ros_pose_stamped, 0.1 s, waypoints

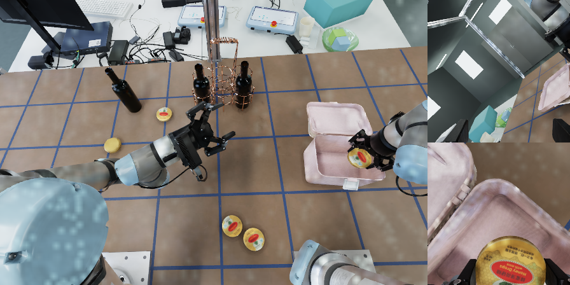R 407 -489 116, 0 0 -100, -83 -55 1, 72. L 475 -40 305, 48 -88 0, -62 -34 -71, 88. Camera 183 -16 789, 41 4 -91, -2 -100 -5
right_pose: {position: {x: 0.4071, y: -0.4888, z: 0.1157}, orientation: {x: 0.881, y: -0.473, z: -0.001, w: 0.003}}
right_gripper: {position: 0.0719}
left_pose: {position: {x: 0.4753, y: -0.0397, z: 0.3046}, orientation: {x: 0.423, y: -0.567, z: 0.700, w: 0.102}}
left_gripper: {position: 0.0882}

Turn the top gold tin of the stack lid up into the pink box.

right_pose: {position: {x: 0.4073, y: -0.4887, z: 0.0913}, orientation: {x: 0.883, y: -0.470, z: -0.001, w: 0.001}}
right_gripper: {position: 0.0316}
left_pose: {position: {x: 0.4749, y: -0.0392, z: 0.3051}, orientation: {x: 0.429, y: -0.564, z: 0.698, w: 0.103}}
